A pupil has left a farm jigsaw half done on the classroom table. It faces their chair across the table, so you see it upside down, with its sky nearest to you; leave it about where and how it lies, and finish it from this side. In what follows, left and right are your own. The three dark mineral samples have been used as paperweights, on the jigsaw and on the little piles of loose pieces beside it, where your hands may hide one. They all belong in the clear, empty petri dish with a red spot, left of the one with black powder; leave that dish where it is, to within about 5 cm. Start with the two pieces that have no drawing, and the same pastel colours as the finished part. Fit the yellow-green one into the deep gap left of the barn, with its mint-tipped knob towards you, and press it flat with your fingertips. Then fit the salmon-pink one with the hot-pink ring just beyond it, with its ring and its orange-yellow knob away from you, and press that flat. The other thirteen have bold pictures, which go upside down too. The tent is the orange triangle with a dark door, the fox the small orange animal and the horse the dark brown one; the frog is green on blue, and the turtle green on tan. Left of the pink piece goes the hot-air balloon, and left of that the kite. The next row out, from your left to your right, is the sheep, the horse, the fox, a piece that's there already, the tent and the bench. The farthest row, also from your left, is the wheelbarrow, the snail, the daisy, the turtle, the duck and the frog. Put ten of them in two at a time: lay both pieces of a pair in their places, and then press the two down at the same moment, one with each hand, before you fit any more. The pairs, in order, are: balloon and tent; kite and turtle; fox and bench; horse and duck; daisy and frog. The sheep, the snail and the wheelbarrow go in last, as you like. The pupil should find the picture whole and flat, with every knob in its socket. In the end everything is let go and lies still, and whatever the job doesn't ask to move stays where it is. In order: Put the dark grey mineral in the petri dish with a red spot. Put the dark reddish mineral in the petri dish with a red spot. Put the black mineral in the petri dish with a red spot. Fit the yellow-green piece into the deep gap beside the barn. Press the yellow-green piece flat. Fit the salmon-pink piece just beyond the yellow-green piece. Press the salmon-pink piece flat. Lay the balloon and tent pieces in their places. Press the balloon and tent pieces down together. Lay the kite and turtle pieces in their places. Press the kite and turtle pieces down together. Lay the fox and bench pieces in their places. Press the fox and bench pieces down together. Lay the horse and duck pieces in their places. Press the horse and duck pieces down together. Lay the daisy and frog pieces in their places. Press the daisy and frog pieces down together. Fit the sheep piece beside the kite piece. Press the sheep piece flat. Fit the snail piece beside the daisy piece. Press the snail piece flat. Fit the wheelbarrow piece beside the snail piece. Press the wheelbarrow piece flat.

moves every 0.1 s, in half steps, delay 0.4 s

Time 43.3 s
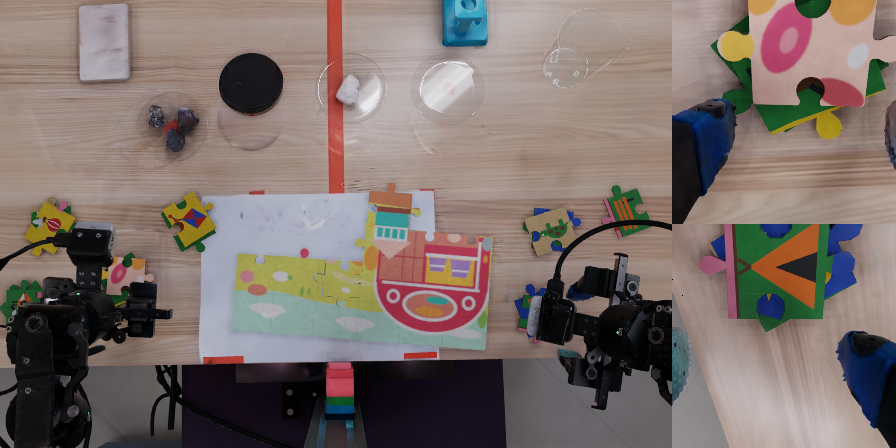C583 R568706243481598505519499598059e592610212 L433711253500598520600501493058e439642190

L500504500
hold
hold
hold
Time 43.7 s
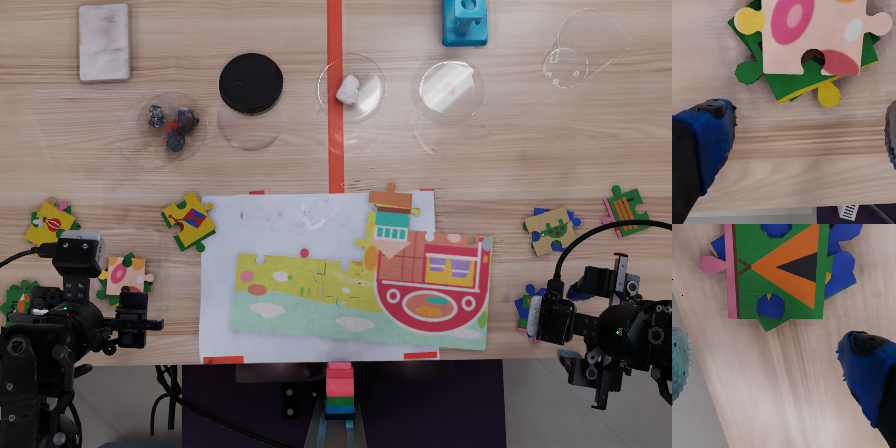C583 R568706243481598505519499598059e592610212 L432706251500597525600501494058e439639185

L504520511500502500500
L505540519500506500500
L508534519
L504518514
L503506510
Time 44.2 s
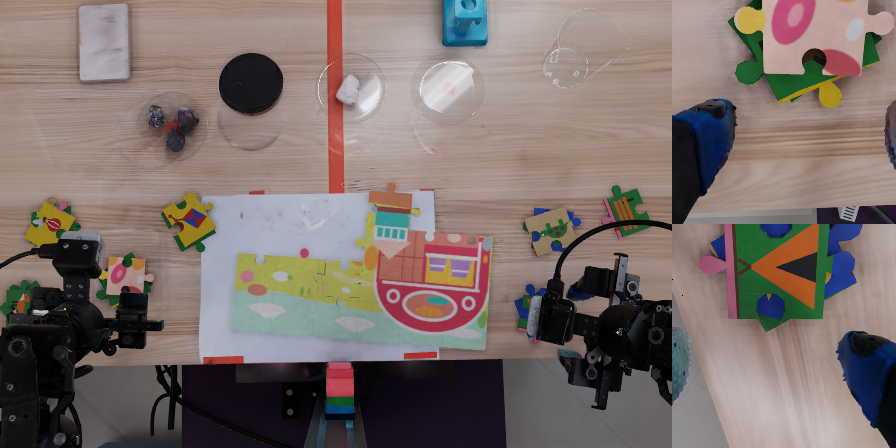C583 R568706243481598505519499598059e592610212 L432707251500597525600501494058e439640186

L502502504
L503500502
hold
hold
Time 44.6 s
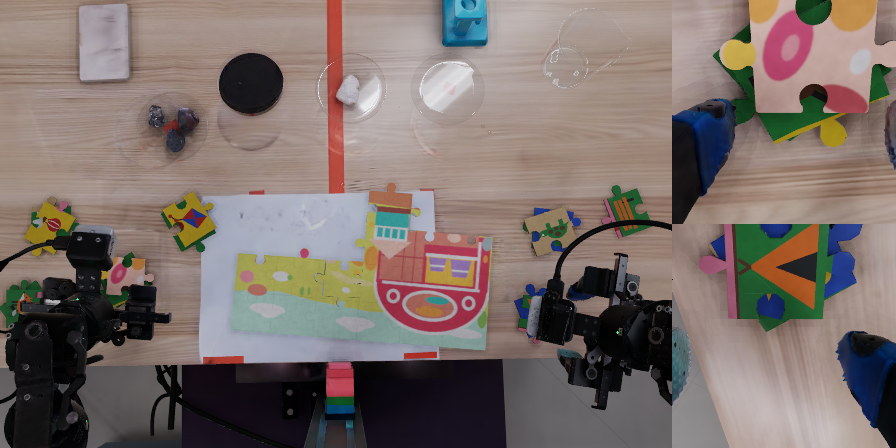C583 R568706243481598505519499598059e592610212 L432712253501597525600501491058e439641189

hold
L502500501501500498495
L502500501501500498495
L500500500500498500492
L500500500500498500492
L500500500500500500492
L500500500500500500492
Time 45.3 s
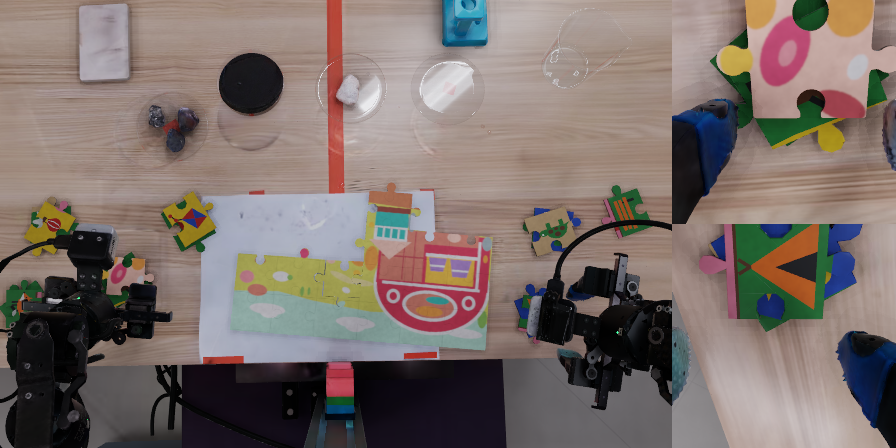C583 R568706243481598505519499598059e592610212 L433713254501597525600501491055e439642189

L500500500500500500492
L500500500500500500492
L500500500500500500495
L500500500500500500495
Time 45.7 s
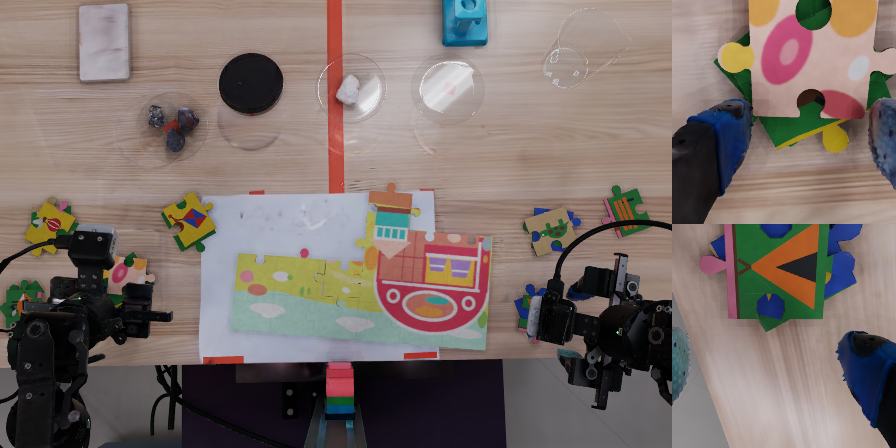C583 R568706243481598505519499598059e592610212 L433713254501597525600501491045e440642189

L509480502500506500506
L518458504500512500500
L557462512502542501500
L587476515502568501500
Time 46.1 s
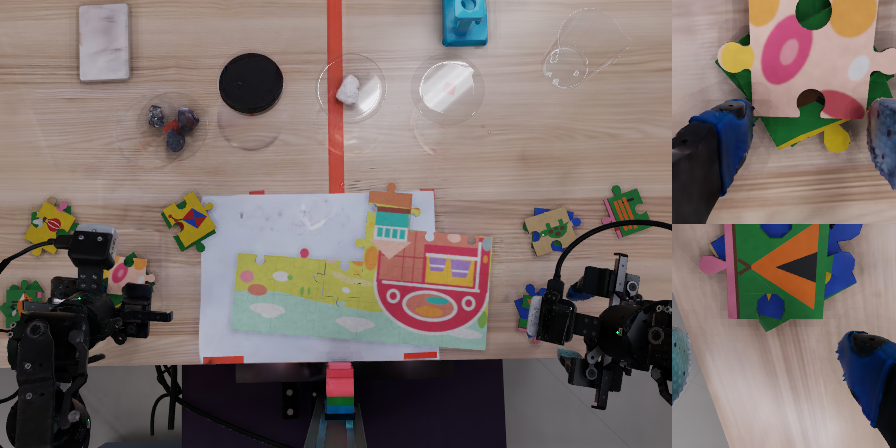C583 R568706243481598505519499598059e592610212 L433713254501597525600501491044e439641189

L609490517498582499500
L607492526502584501500
L608492531504584501500
L609492532504584501500
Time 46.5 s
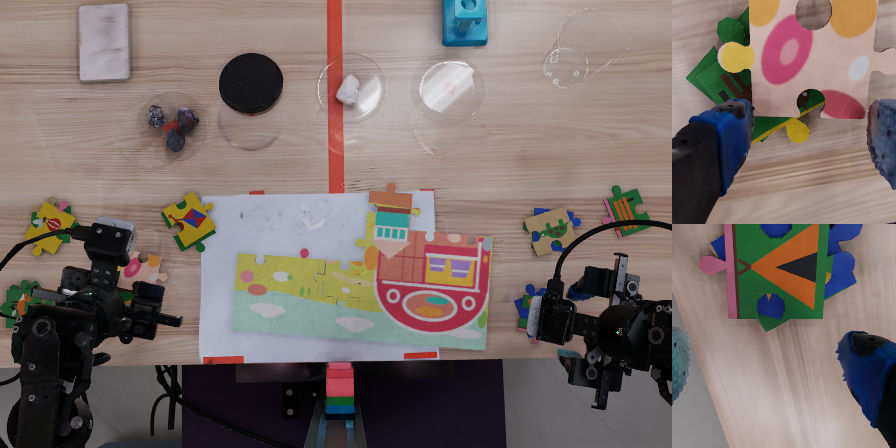C583 R568706243481598505519499598059e592610212 L441707255506597524596501472044e438641190

L608494531503582502500e497510592
L614494533503582500500e507508605
L600494538504578501500
L595494544506570499500
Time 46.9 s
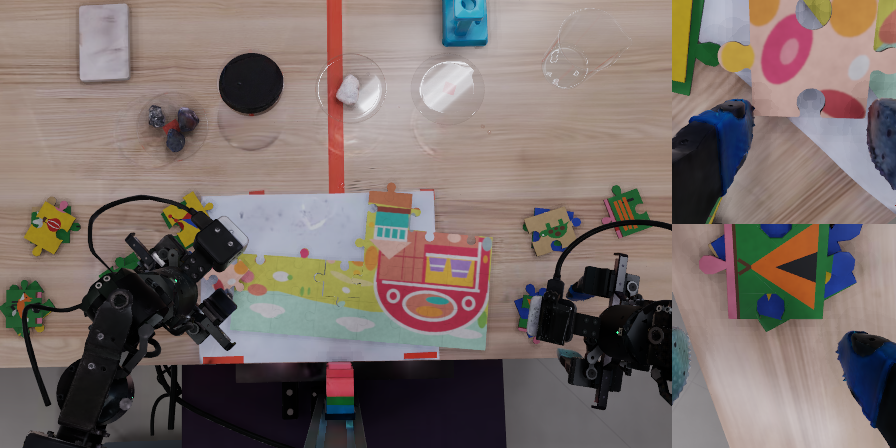C583 R568706243481598505519499598059e592610212 L464707257520597515563499422044e437643199

L581506546506552499500
L554516555508534503500
L526514548505516504500
L515510532504506501500e515482545
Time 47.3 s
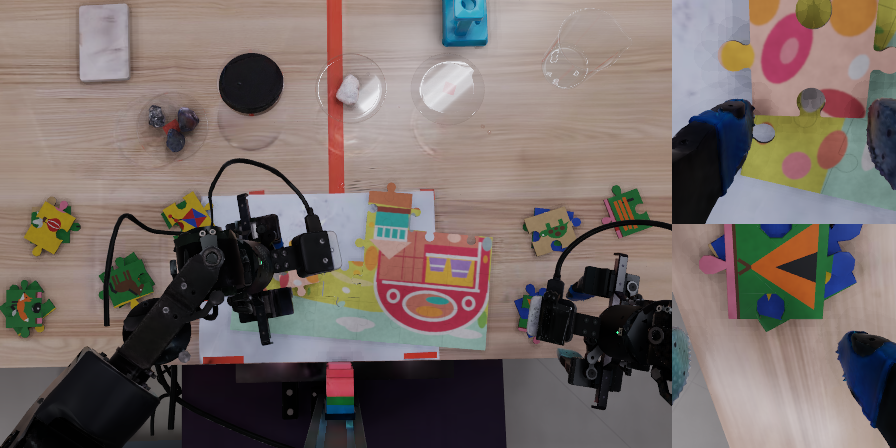C583 R568706243481598505519499598059e592610212 L487707259525597501512498401044e439644217

L505504519
L501500508
L500500503
L501500498
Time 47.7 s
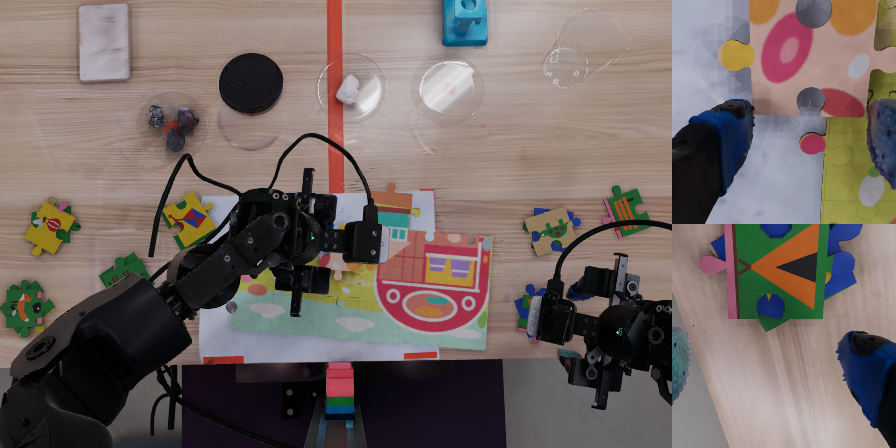C583 R568706243481598505519499598059e592610212 L497711265526597497491500400044e444641233

hold
hold
L507506508499496502500
L513512513499494502500
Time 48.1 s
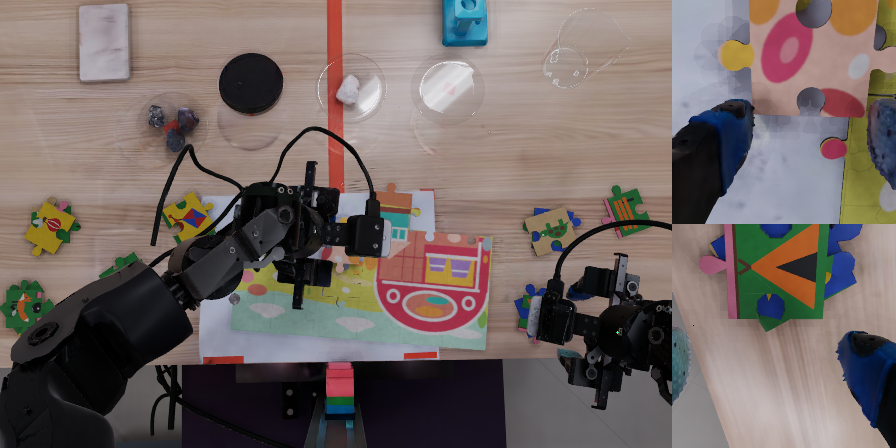C583 R568706243481598505519499598059e592610212 L497711267525597498490501400044e445640236

L513508510
L508502503
hold
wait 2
L498500499
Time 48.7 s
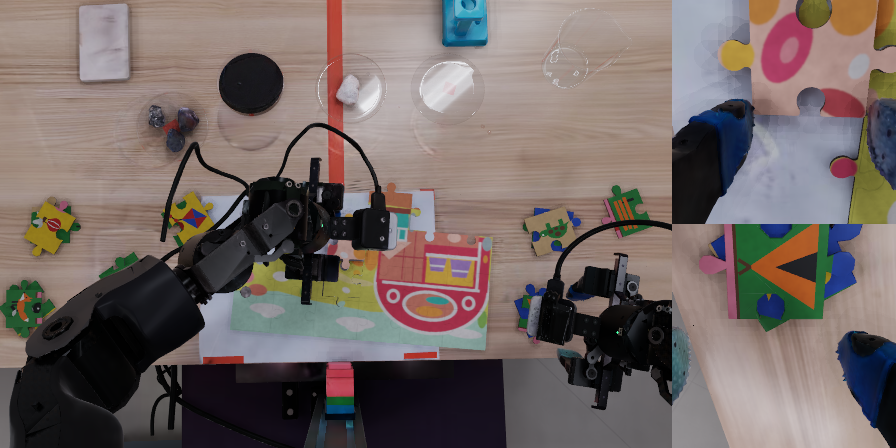C583 R568706243481598505519499598059e592610212 L499712268525597498493500400044e447640237

L497502495499502502500
L495502496
L497500498e497494508
hold
L496500502
L496500502
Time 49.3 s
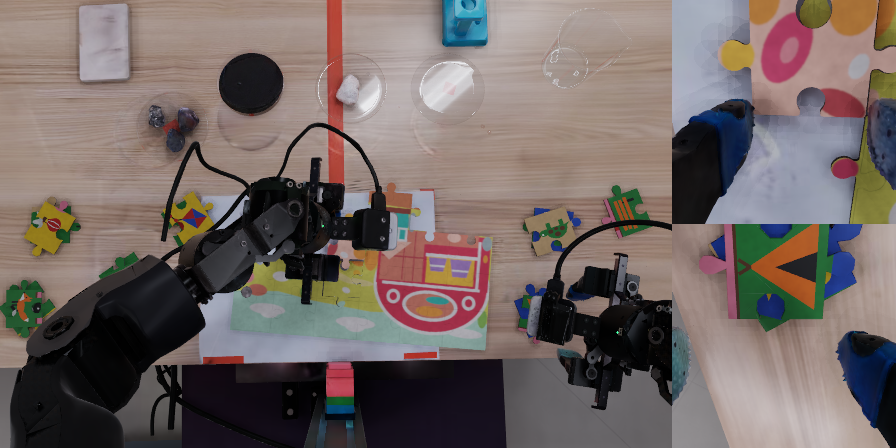C583 R568706243481598505519499598059e592610212 L499713268525597498493500400044e447640237

hold
hold
hold
hold
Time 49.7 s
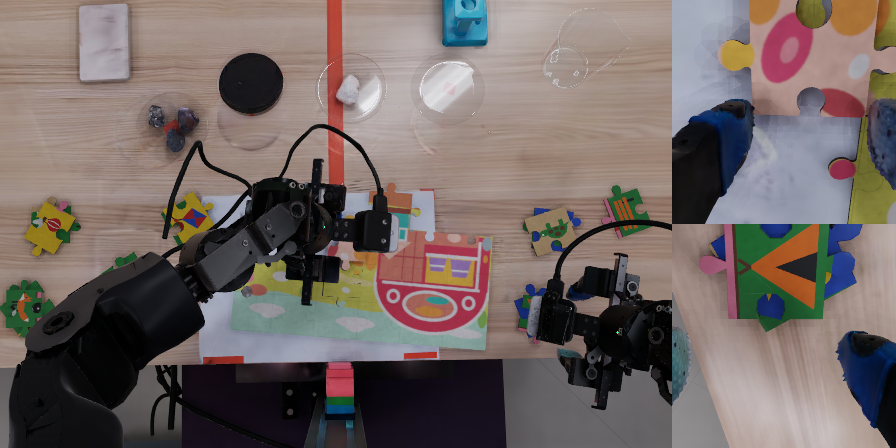C583 R568706243481598505519499598059e592610212 L499713268524597498492500400044e447640238

hold
hold
L500500500500500500514
L500500500499500502509
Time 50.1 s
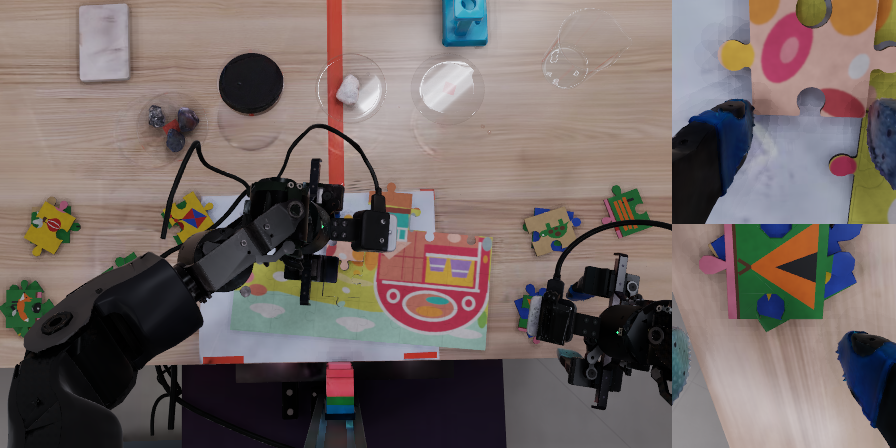C583 R568706243481598505519499598059e592610212 L498713268524597497492499400044e447639238

hold
hold
hold
hold
hold
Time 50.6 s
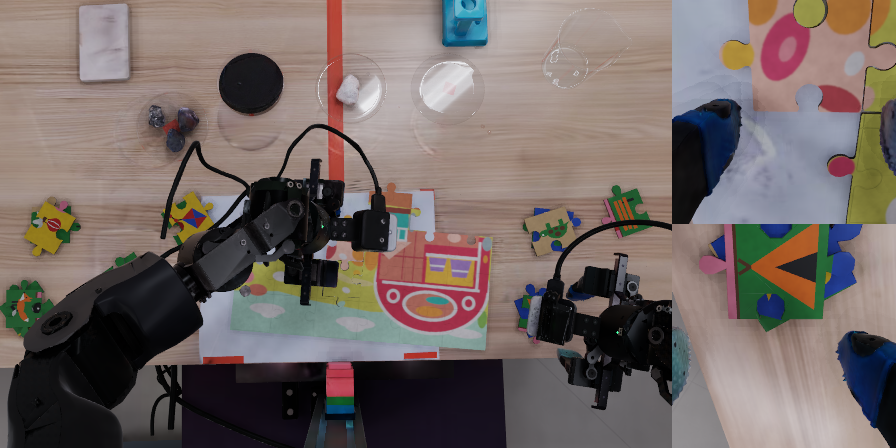C583 R568706243481598505519499598059e592610212 L498713268524597497492499400054e447639238

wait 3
L504496501501500498491
L510492500502500497491
L517492501504500495476
L524496499502500494480
L526498500502502494474
L526500500502502494483
L516502500502500497488
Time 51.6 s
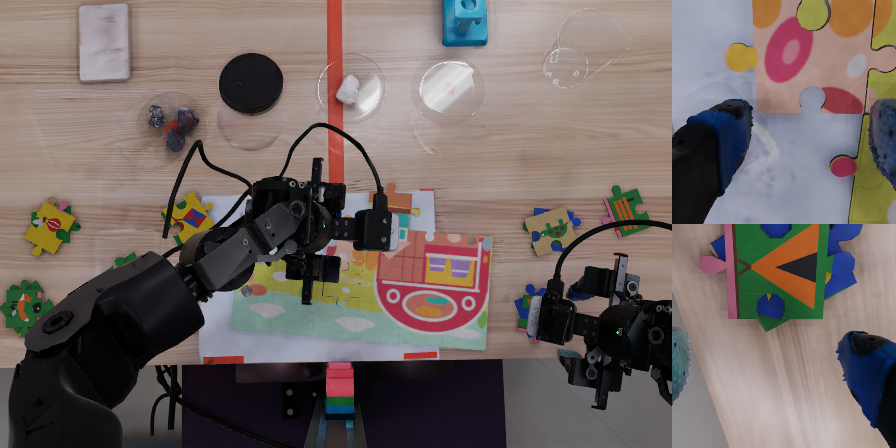C583 R568706243481598505519499598059e592610212 L499712268524597498492500400041e447639238

L513502500502500497495
L499508494500502500500e499496504
L487514490498502506500e498496503
L478516493498500509500
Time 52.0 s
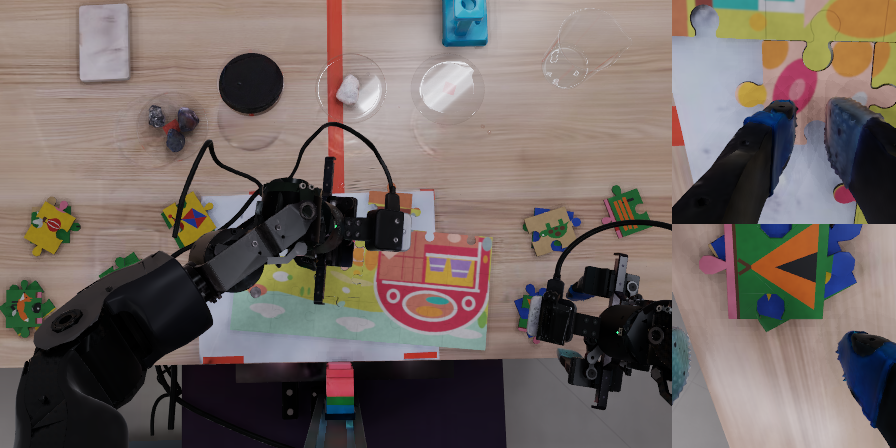C583 R568706243481598505519499598059e592610212 L503711269527596500492502400010e449640238

L477516494498498509500
L482512494498500506500
L482508496
L484508498
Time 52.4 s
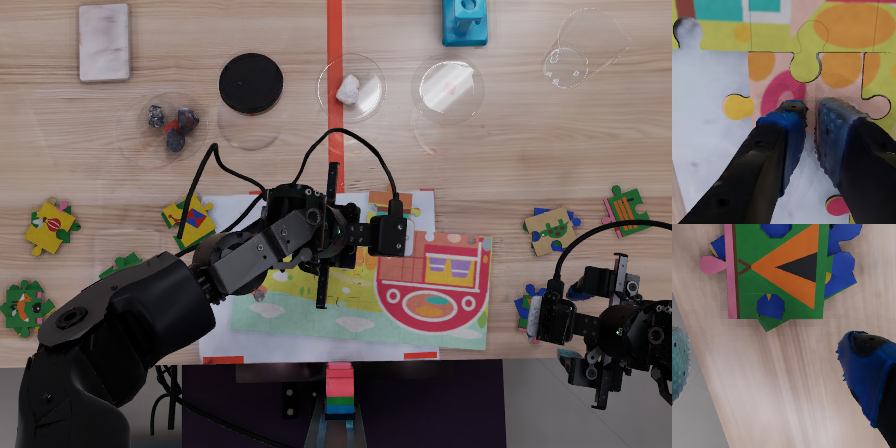C583 R568706243481598505519499598059e592610212 L503713267526596499491501400004e449640238

L484508498
L484508498
L484508498
L484508498
L485508496
L482510496499500507500
L480512497499500507500
L480512497499500507500
L480512497499500507500
L480512497499500507500
L480512497499500507500
L480512497501498508500
L480512497501498508500
L481512495499500507500
L481512495499500507500
L496496502502500501500
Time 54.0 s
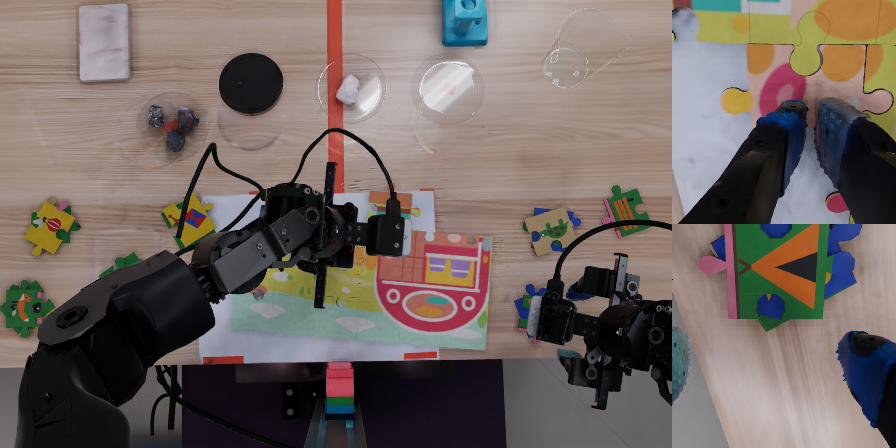C583 R568706243481598505519499598059e592610212 L503713267526597498491501400004e449639239

L512480507502500494500
L481460508502486491505
L450442509503474490505
L399462509504462495511
L368484506500456497509
L355496500498454499513
L356496502501452498509
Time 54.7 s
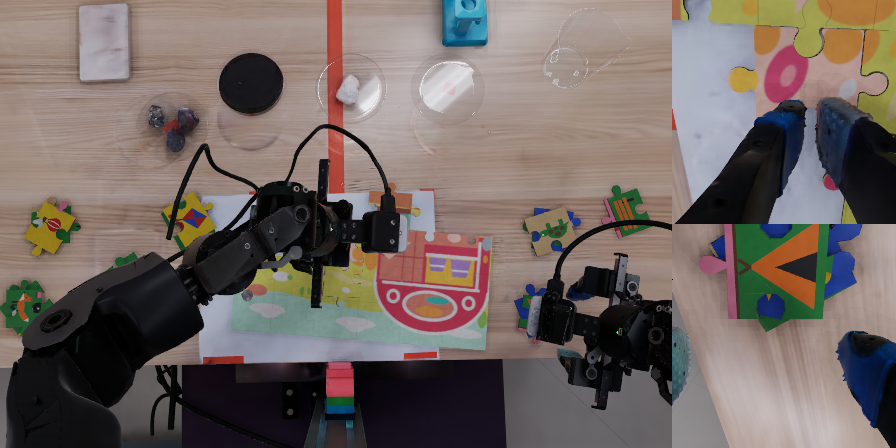C583 R568706243481598505519499598059e592610212 L500709268527596501496502400006e444639237

L359496501500452497512
L358496500498454499509e441448459
L358494503500452500513
L353494506502452501509
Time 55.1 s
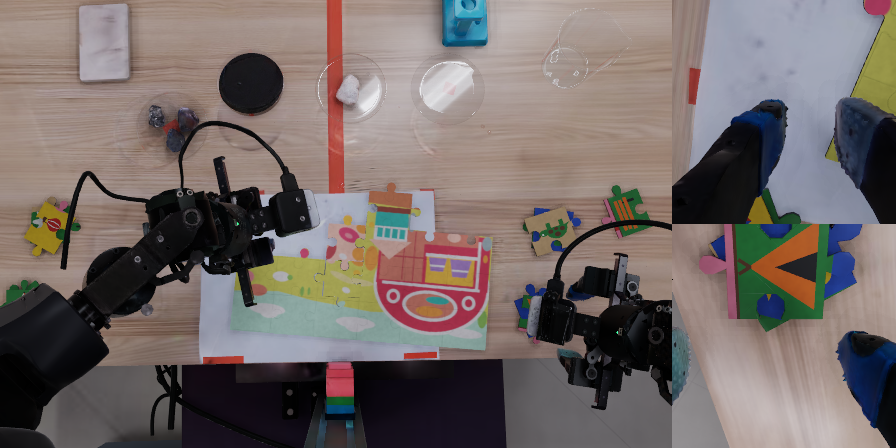C583 R568706243481598505519499598059e592610212 L475706270527596509527502404021e427633228

L354494505502452501512
L354496505502452501509
L368496506502456501511
L378496506503460500507
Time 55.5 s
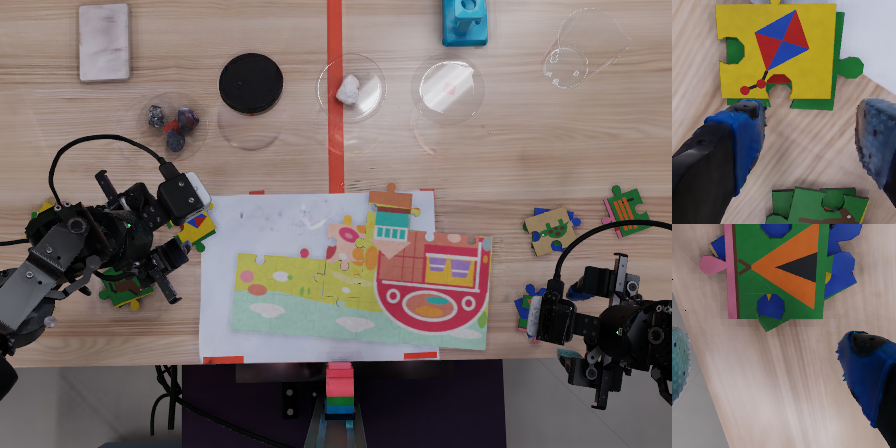C583 R568706243481598505519499598059e592610212 L448705271524595517556500417037e416625220

L411502509504470498507
L432510512503476500505
L475512519505486497500
L506510522505496497500
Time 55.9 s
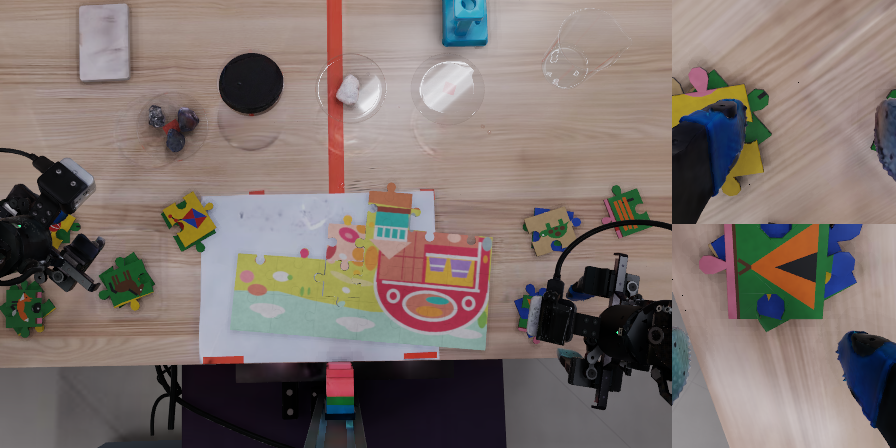C583 R568706243481598505519499598059e592610212 L420705272517596523579501439051e413620217

L516506518504500495500
L513500516504500495500
L511498511
L511498511
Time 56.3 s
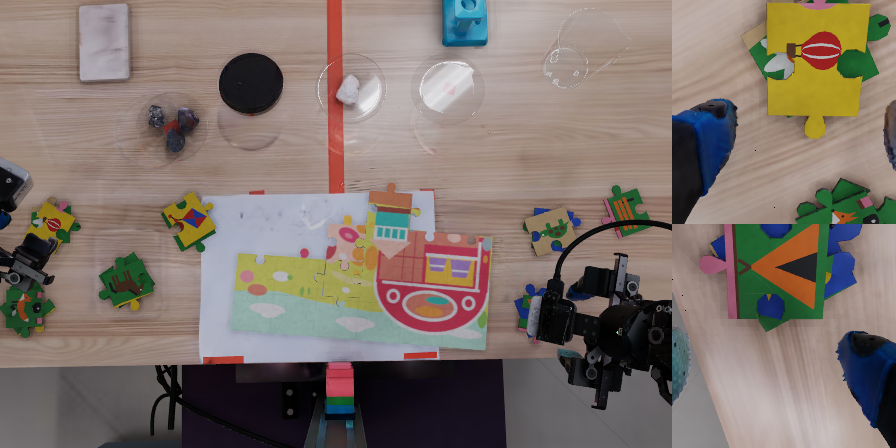C583 R568706243481598505519499598059e592610212 L407707272511596525587502452057e414621218

L511498511
L511498511
L509498507
L505498504
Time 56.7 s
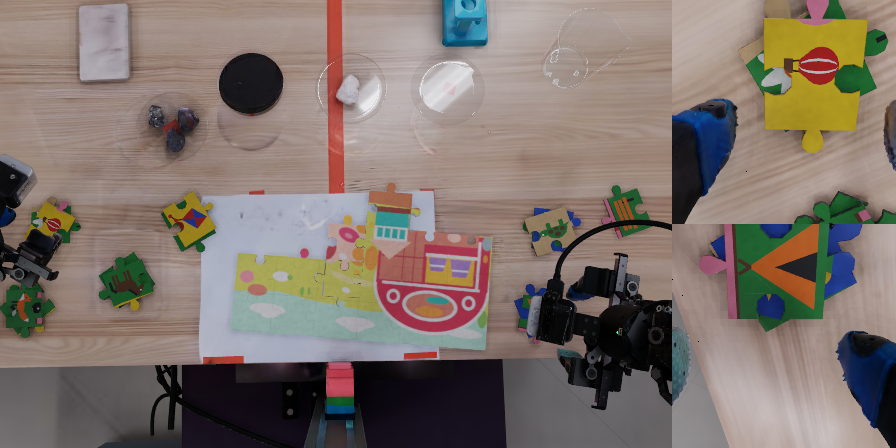C583 R568706243481598505519499598059e592610212 L407708273512596525588502452057e414622219

L503498502
hold
hold
hold
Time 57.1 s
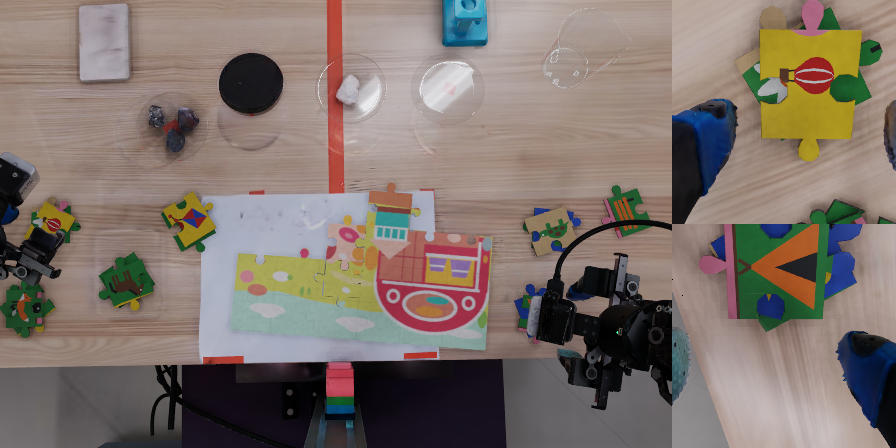C583 R568706243481598505519499598059e592610212 L408708274513596526587501452057e415622220

hold
R493522502498502499500 L503518505
R485544506 L508536509
R491538505 L511534509
R503522502 L512522507
R507510501 L505510507
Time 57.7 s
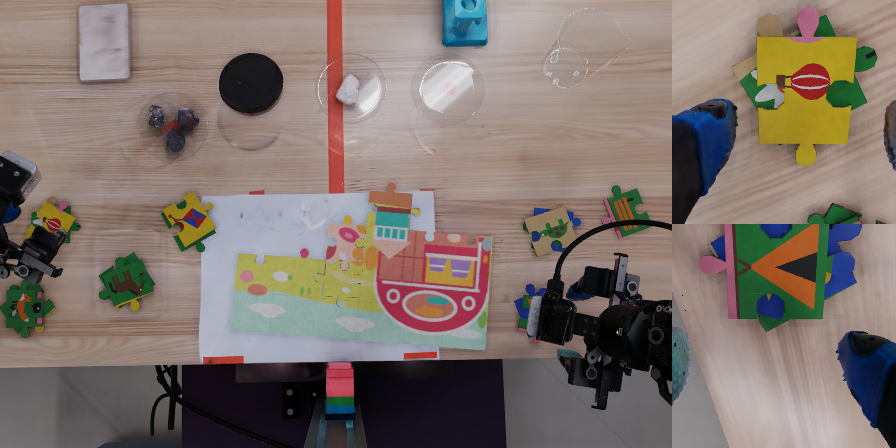C583 R567707243481598505519499598059e592611212 L409708274513595527587501451057e415623220

R503504500 L500504503
hold
hold
hold
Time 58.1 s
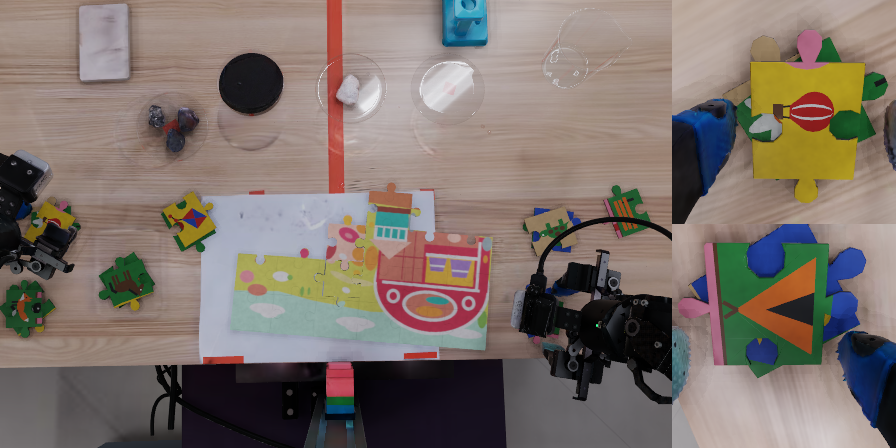C583 R566713245481598505520499598059e590617213 L410713276514595527588501452057e418626223

hold
hold
hold
hold
hold
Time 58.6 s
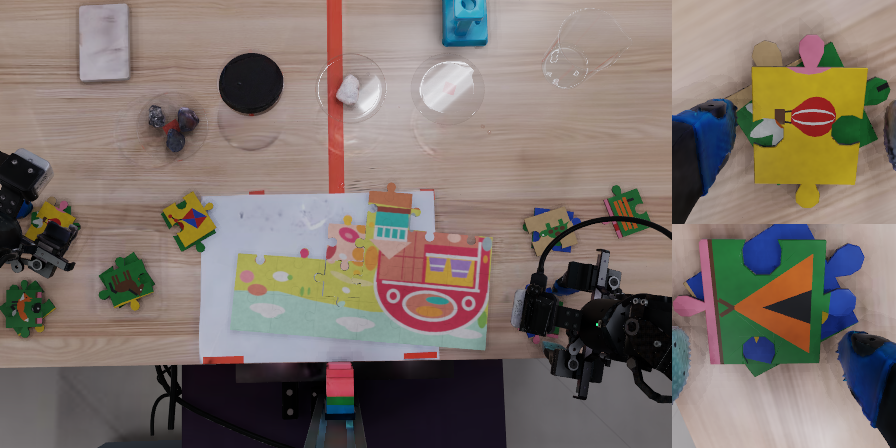C583 R566713245481598505520499598059e590617213 L410713276514595527588501452057e419627224

L498502499
L498502499
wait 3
R501500498500500500495 L501500498500500500495
R501500498500500500495 L501500498500500500495
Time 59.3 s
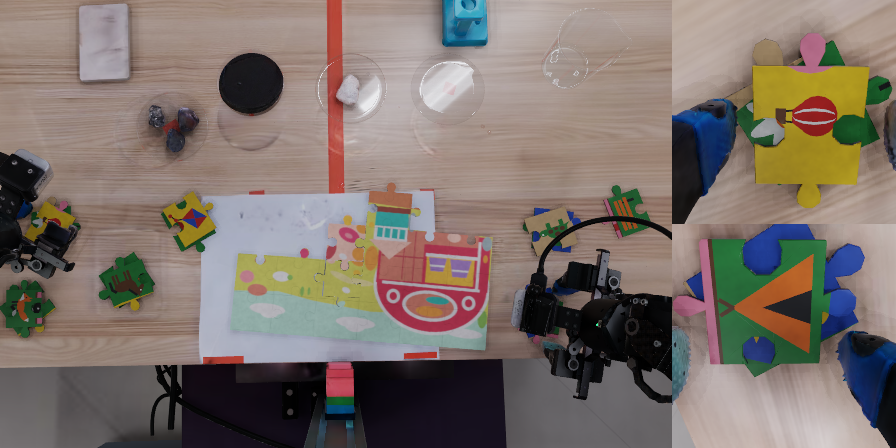C583 R566713245481598505520499598059e590617213 L410713276514595527587501452057e419627224

R500500500500500500492 L501500498500500500492
R500500500500502500492 L500500500500500500492
R501500498500502500492 L500500500500500500492
R500500500500500500492 L498500499500500500492
R500500500500500500492 L500498500500500500492
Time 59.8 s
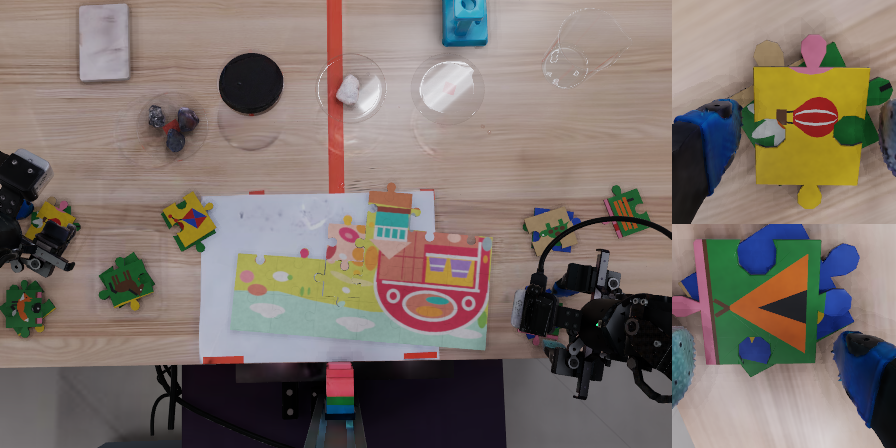C583 R566713245481598505520499598054e590617213 L410713276514595527587501452052e419627224

R500500500500500500492 L498500499500500500495
R500500500500500500495 L498500499500500500495
R500500500500500500506 L498500499500500500506
R500490500 L506480499500504500500
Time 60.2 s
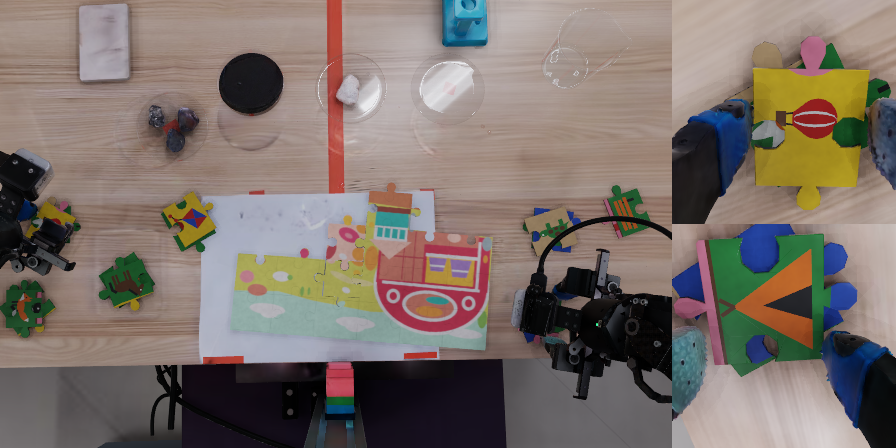C583 R566713245481598505520499598046e590617213 L410713276514595527587501451045e419627224

R500478500 L512460497
R490466510 L552458492503522500500
R480460522501498498500 L586470484502540501500
R457466545504496501500 L619486479498552499500
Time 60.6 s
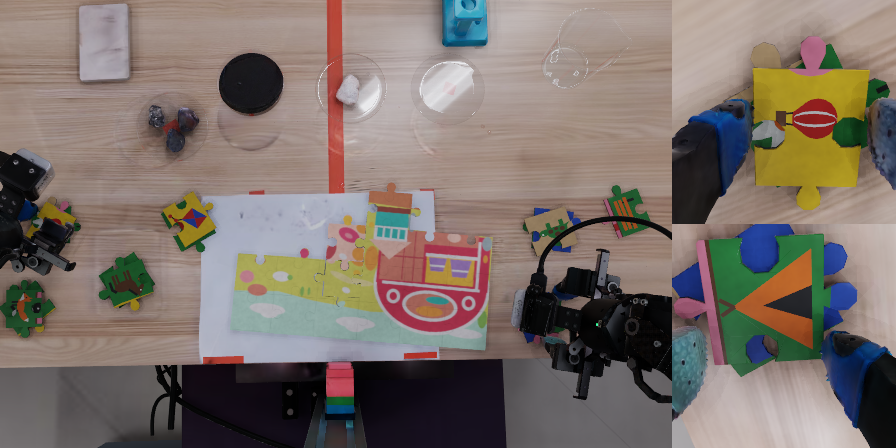C583 R566713245481598505520499598045e590617213 L411713276514595527587501451045e418626223

R445474564507494501500 L630496477497554500500
R434486571506494502500 L633498480500554500500
R433490569506494502500 L639498482501554496500
R436492572506496502500 L642498484501554496500
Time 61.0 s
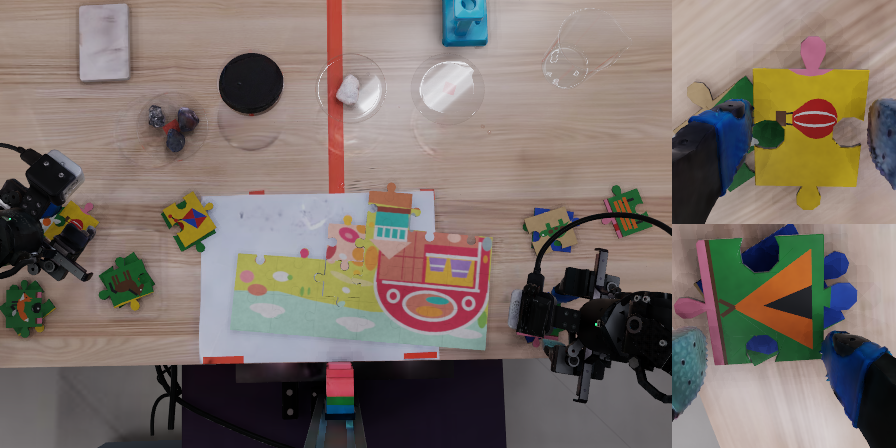C583 R563708245482598502519501598045e590615214 L423706274519595524576501436045e414622219

R440494570506496499500e468530554 L642496487501554496500
R445496566506496499500e467522558 L647494488501556496500
R452498561504494498500 L645494490502556497500
R460504555 L639496495502550494500
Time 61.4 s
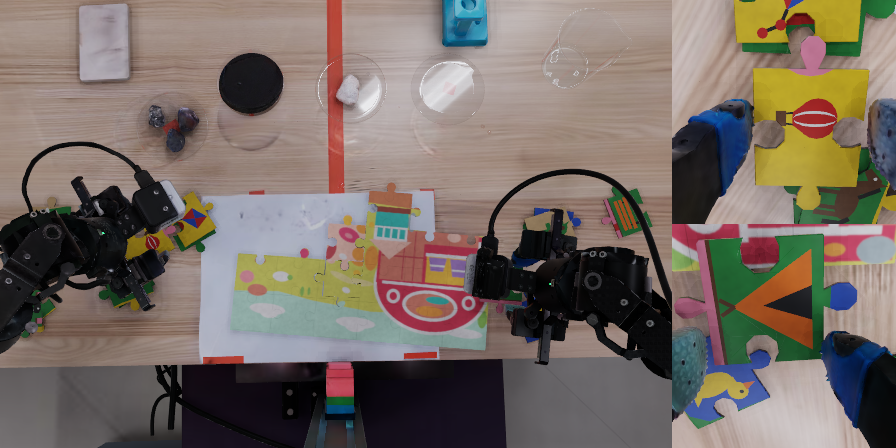C583 R551706256482598503514500599045e586622219 L448707268524596514547501412045e416625220

R463508547503498500500 L628498499502544494500e564528555
R474512536 L594510513502530497500e560520550
R484514533e476502534 L569518526504522498500
R492516527e482498529 L542518528503510500500
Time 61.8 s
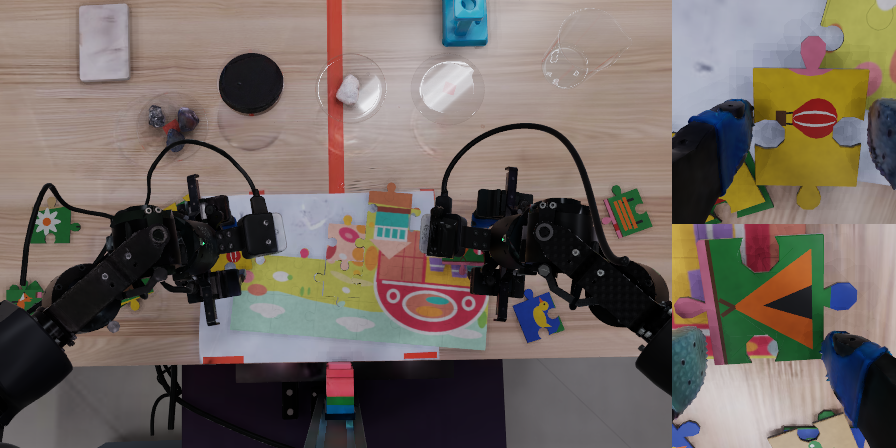C583 R540706267482598504510498599045e579628228 L473707264528596503512500401045e424631227

R493514525 L527514521
R495506516 L512506514
R499498512 L505500507
R500496510 L503498505
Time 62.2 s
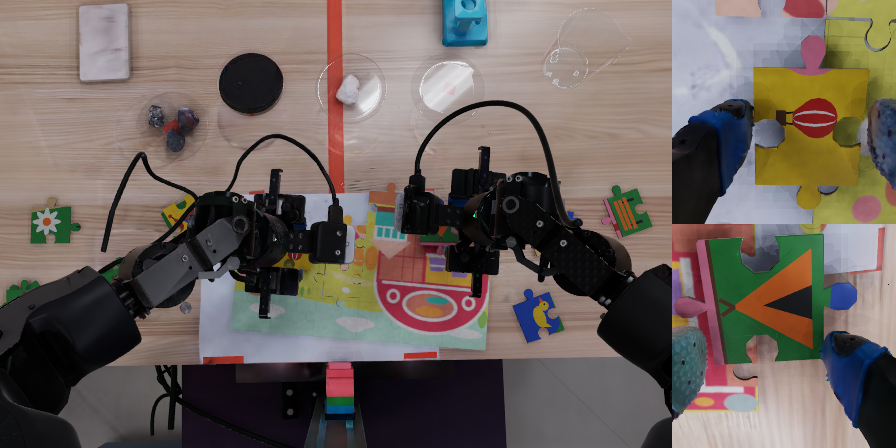C583 R535709273483598503509499600045e573631234 L490710265530596498492500400045e435636235

R503496510 L502498504
R501496508 L502498504
R501496508
R499496507
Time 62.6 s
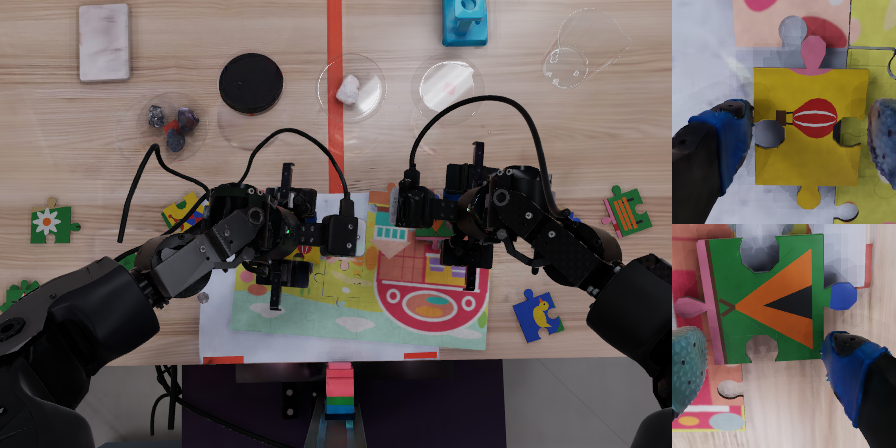C583 R534711274483598503509499600045e571631236 L492711266530596498491500400045e438636237

R499498504
R499498504
hold
hold
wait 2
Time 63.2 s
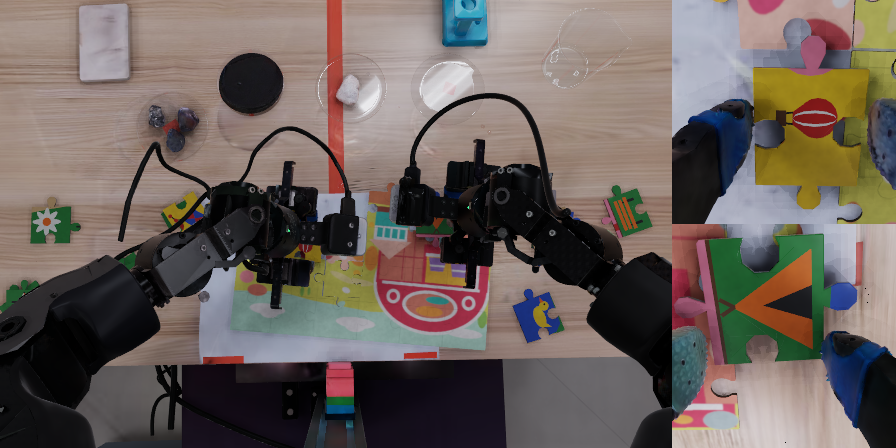C583 R534710275483598504509498600045e571631236 L492711267530595498491501400045e439636237

R495506509497506500500 L506506505
R492512517495514503500 L511512511500498500500
R491508511496510505500 L508508509
R499504504 L505502504
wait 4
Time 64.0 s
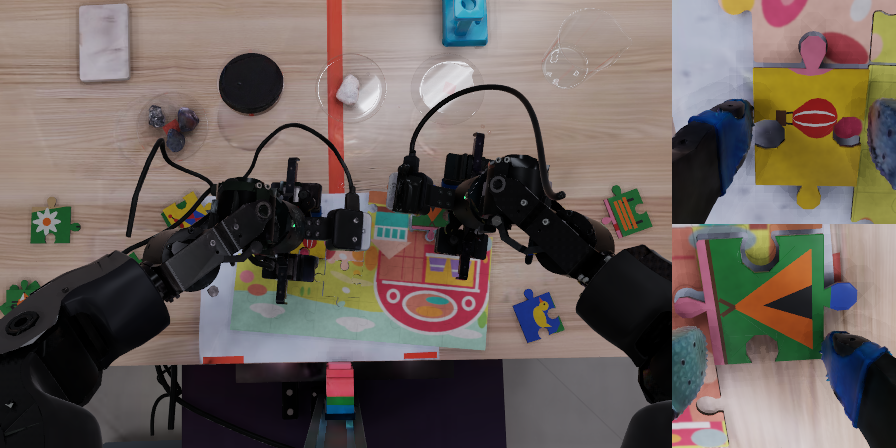C583 R533712277482598503515499599045e569632237 L493712268530595498492500400045e441637238

hold
hold
R498500499
R500502497497500498500
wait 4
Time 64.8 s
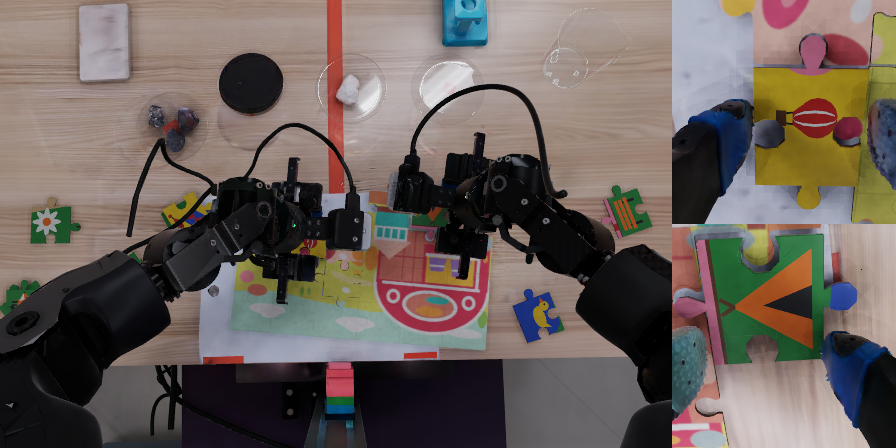C583 R533712277482598503515500599045e569632238 L493712268530595498492500400045e441637238

hold
R503500500
R503498500
hold
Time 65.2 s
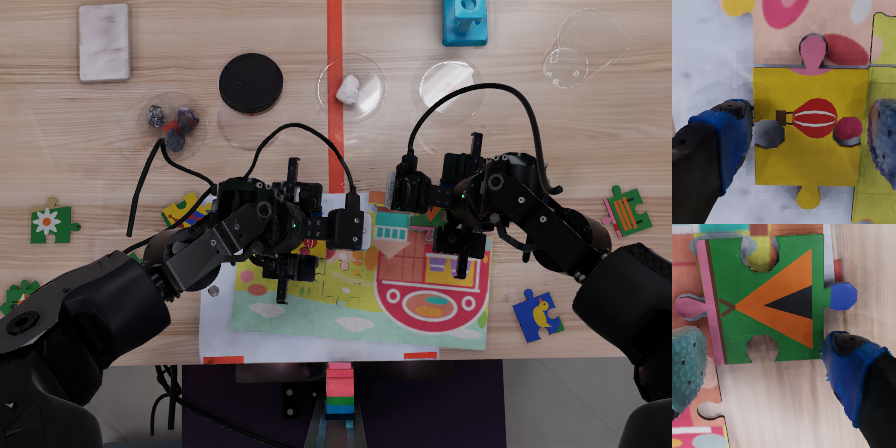C583 R532712277482598502515501599045e568632238 L493712268530595498492500400045e441637238

hold
hold
hold
R502500501498500499514 L500500500500500500514
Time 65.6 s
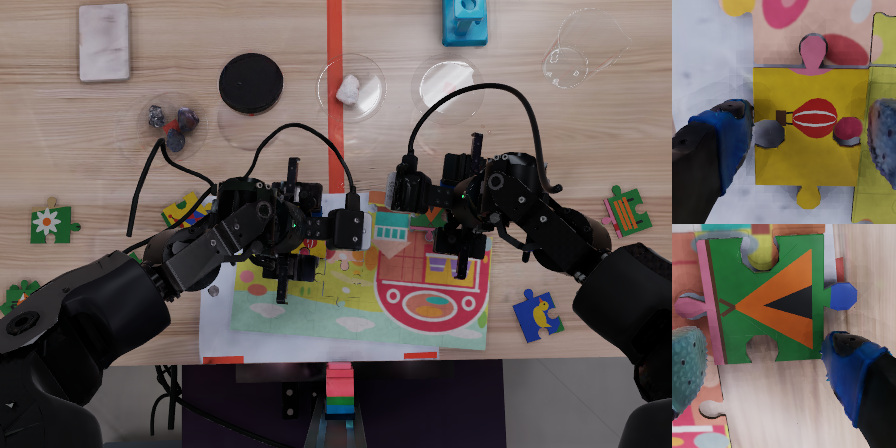C583 R532712277482598502515501599045e568632238 L493712268530595498492500400045e441637238

R502500501498500499509 L500500500500500500509
hold
hold
hold
hold
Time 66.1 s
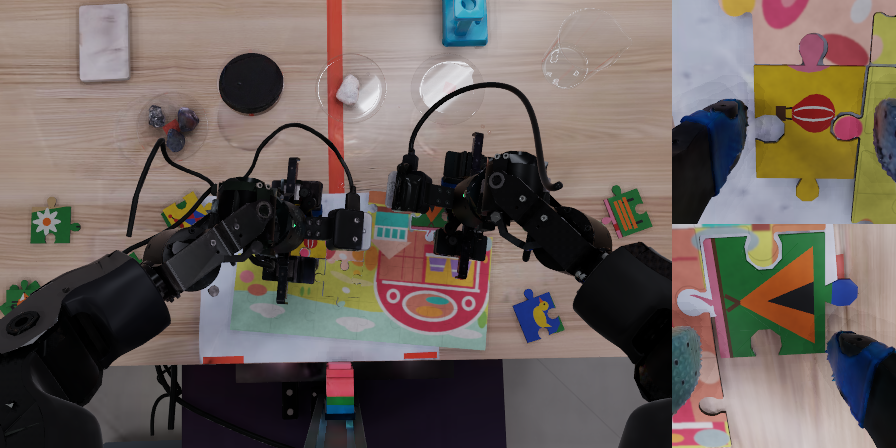C583 R533712277482598501515501599053e568632238 L493712268530595498492500400052e441637238

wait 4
R500494500 L500494500
R500488500 L500488500
R493490502503498502490 L500490500500500497490
R493496505503498502490 L496496502500500497490
R488500506505496504476 L493498505500500497476
R483502509506494505480 L494500508501500496480
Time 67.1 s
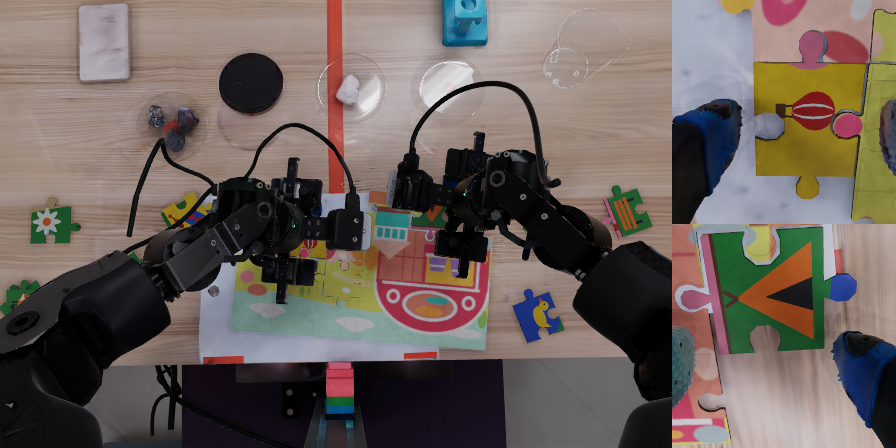C583 R533712277483599501515502599055e568632238 L493712268529596498492500400054e441637238

R478502508505494504475 L489502507502500497475
R482502506503496502483 L488502506501498498483
R489502504503496502487 L490502503501498498487
R492504504503496502495 L493502502501500498495
